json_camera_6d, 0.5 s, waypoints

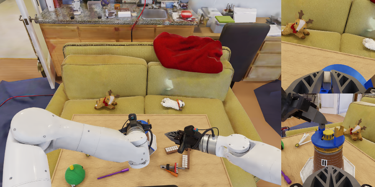R 128 200 869, -83 -7 56, 49 -58 65, 0. L -29 148 909, -5 -15 99, 98 -18 2, 10. Camera 979, 2 -74 -68
{"right": {"position": [0.128, 0.200, 0.869], "rotation": [-0.281, -0.809, -0.517, 0.488, -0.584, 0.649], "gripper": 0.000}, "left": {"position": [-0.029, 0.148, 0.909], "rotation": [-0.172, -0.973, -0.153, 0.984, -0.176, 0.019], "gripper": 0.010}}

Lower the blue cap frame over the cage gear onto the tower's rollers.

{"right": {"position": [0.128, 0.201, 0.869], "rotation": [-0.279, -0.812, -0.513, 0.489, -0.580, 0.652], "gripper": 0.000}, "left": {"position": [-0.029, 0.152, 0.916], "rotation": [-0.168, -0.973, -0.157, 0.985, -0.173, 0.020], "gripper": 0.000}}
